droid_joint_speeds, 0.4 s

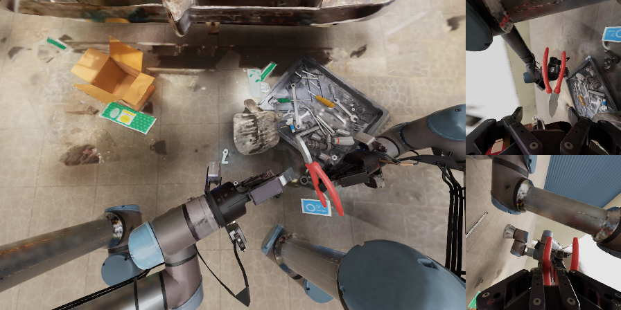R joints 53 -77 98 -17 -68 -108, 312 -269 353, -51 86 6, -22 -20 95, 19. L joints 15 -98 129 -200 -76 -84, 336 -144 436, 50 -85 -17, 3 22 -98, 87. Camera 309 -42 814, 16 3 -99, 5 -100 -2

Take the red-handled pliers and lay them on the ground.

[0.15, -0.04, 0.01, 0.16, 0.14, -0.08, 1.00, 0.00, 0.00, 0.00, 0.00, 0.00, 0.00, 0.00]
